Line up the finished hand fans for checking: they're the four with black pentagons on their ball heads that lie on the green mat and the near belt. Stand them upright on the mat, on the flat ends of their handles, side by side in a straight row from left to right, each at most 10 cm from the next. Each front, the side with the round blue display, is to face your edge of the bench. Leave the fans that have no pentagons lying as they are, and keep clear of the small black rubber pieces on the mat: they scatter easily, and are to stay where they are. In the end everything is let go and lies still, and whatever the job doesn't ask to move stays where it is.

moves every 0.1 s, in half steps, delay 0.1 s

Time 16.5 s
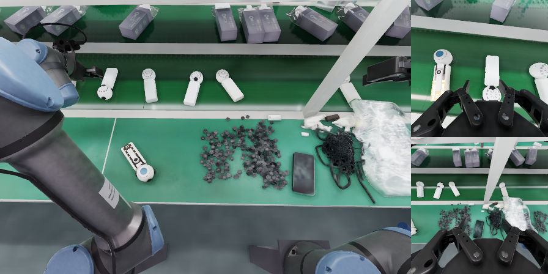C564 R592587324502589546600499498088 L379672406500586550600496506074

L530504527502510506500
L507500508
hold
hold
hold
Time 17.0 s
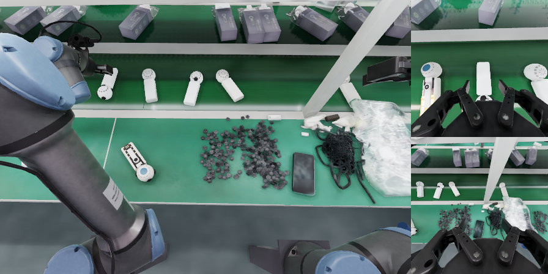C564 R592587324502589546600499498088 L385673412500585552600501498074

hold
L501512504
L500524506
L499534509
L499532509
L500532511
L500520506
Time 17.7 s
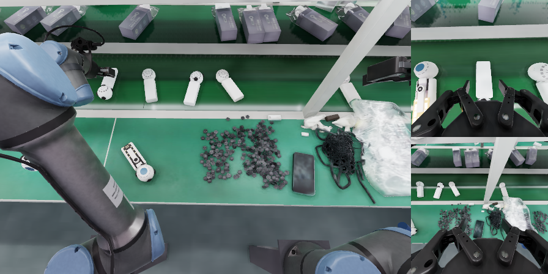C564 R592587324502589546600499498088 L385678413500585552600500498074

L500522506
L500524506
L501534508
L499532509
L499530509
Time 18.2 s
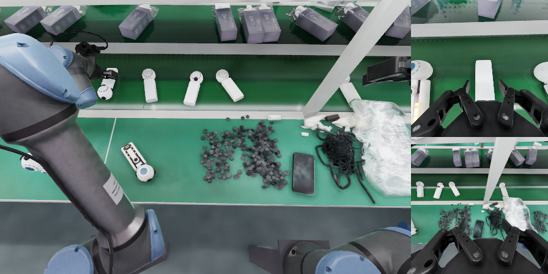C564 R592587324502589546600499498088 L385684415500585552600501498074

L498522507
L501510504
hold
L500498500500500500460
L498498501500500500460
